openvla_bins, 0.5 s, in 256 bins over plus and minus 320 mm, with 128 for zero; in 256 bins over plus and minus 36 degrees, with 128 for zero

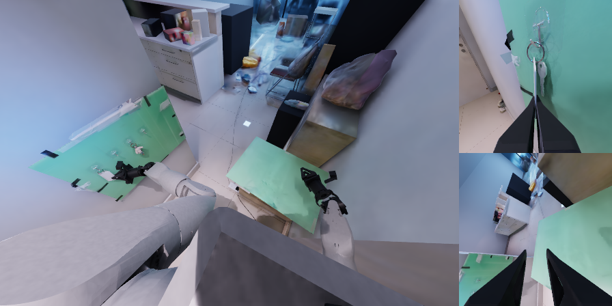R 402 98 693, -10 -59 80, 55 64 54, 34. L -669 143 744, -96 23 -14, -26 -74 61, 2. Base. Head 25 57. Camera 933, 0 -54 -84

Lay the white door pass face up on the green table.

128 128 128 128 128 128 100 131 128 128 128 131 129 0 128 128 128 128 128
